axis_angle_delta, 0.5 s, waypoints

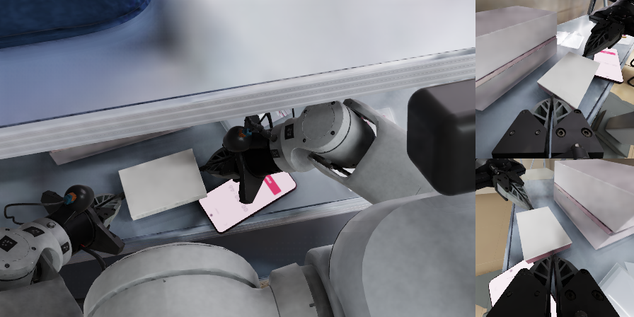R 348 153 32, 20 73 -65, 96 -27 0, 0. L 325 299 33, 54 -53 -65, -70 -71 -1, 0. Camera -30 170 947, 39 -7 -92, -19 -98 0

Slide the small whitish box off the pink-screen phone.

right position: 0.5 3.4 0.3; rotation: 0.42 0.00 0.91 1.2
left position: 0.6 2.3 0.1; rotation: -0.99 0.08 0.11 0.5
